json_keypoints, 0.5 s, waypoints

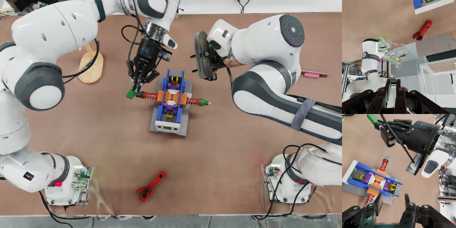R 326 -64 426, 34 46 -82, 88 16 45, 43. L 263 150 369, -77 37 -51, -47 -88 6, 12. Camera -86 22 1039, 34 0 -94, -1 -100 0
{"right": {"points": [285.6, -119.0, 524.9, 299.0, -69.1, 412.2, 353.9, -58.8, 440.7]}, "left": {"points": [355.8, 105.8, 430.6, 255.6, 136.5, 370.1, 270.2, 164.3, 368.1]}}

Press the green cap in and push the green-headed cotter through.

{"right": {"points": [286.3, -120.2, 524.2, 299.5, -69.3, 411.9, 354.3, -59.2, 440.3]}, "left": {"points": [396.7, 89.6, 354.2, 281.1, 64.0, 332.4, 278.0, 83.9, 334.8]}}
